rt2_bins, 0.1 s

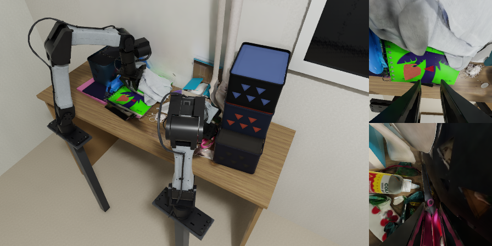R 352 -215 39, 69 -25 -68, -13 -97 22, 27. L 306 200 108, -1 0 -100, 27 -96 0, 35. Camera -321 -546 869, 56 40 -73, 59 -81 1

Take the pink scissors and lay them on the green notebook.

0 122 136 137 127 127 129 225 128 123 130 127 128 130 161
